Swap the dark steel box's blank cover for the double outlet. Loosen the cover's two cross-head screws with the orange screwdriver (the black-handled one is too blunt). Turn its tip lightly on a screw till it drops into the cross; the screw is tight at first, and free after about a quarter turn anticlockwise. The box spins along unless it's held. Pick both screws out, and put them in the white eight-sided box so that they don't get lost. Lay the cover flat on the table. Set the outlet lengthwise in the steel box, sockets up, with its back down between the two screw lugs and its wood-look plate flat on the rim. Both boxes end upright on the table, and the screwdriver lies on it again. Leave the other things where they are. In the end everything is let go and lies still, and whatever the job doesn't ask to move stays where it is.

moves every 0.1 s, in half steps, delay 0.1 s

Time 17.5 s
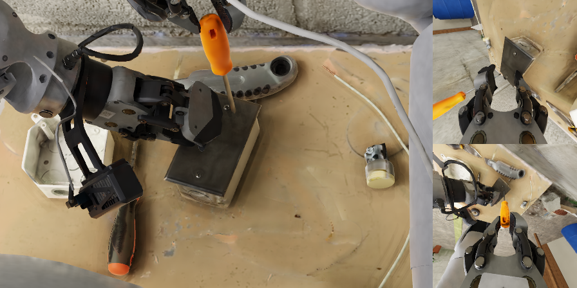C563 R472692372506600499592495538018e516592321 L467733363578563493437578505037e376651315

R489502511 L496508496
R489502513500498500490 L494510497e496494504
R491502509 L494510497e497492506
R497500506 L492510497
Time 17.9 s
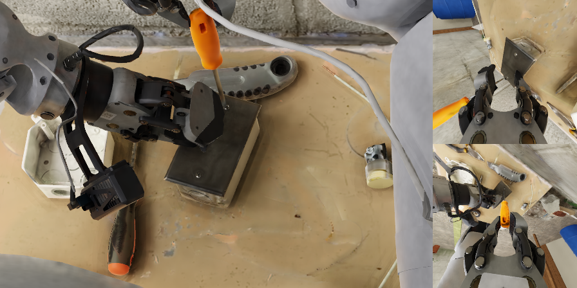C563 R470692373506600499592495540018e513594322 L467732363578562493438579505037e376650315

L492510499
L492510499
L492510499
L492508499
L492508499
L492508499
L492508499
L492508499
L492508499
L492508499
L492508499
L492508499
R500502500 L492508499
R502504500 L492508499
R502506500 L492508499
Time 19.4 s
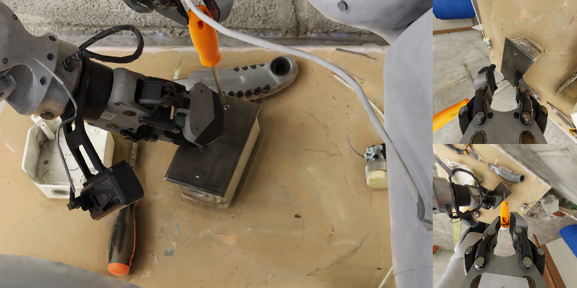C563 R470692374506600499592495540018e513594322 L467733363578562493438579505036e376650316

R504506502 L492508499
R502506502 L492508499
R502504502 L492508499
L492508499
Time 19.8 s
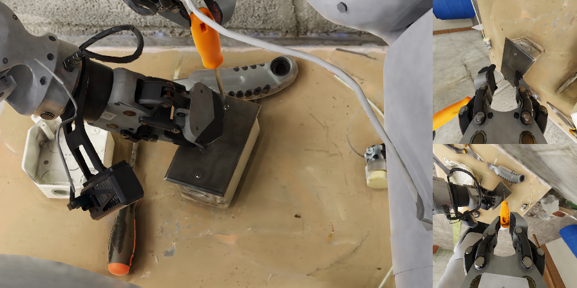C563 R470693374506600499591495540018e513595322 L467733363578562493438579505036e376650316

R500504500 L492508499
R500504500 L492508499
L492508499
R500502502 L492508499
R500504502 L492508499
